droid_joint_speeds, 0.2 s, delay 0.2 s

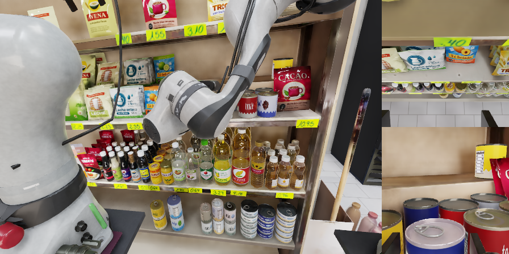R joints 5 57 61 -128 -118 51 149, 463 -6 73, 87 -50 -2, -50 -87 0, 71. L joints 4 -64 5 -147 1 110 7, 325 361 388, 46 -1 -89, 0 -100 1, 88. Camera -195 -13 242, 90 21 -38, 18 -98 -10

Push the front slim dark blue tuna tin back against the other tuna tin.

[0.00, 0.00, 0.00, 0.01, 0.00, 0.00, 0.00, 0.20, 0.00, 0.00, 0.00, 0.00, 0.00, 0.00, 0.00, 0.00]
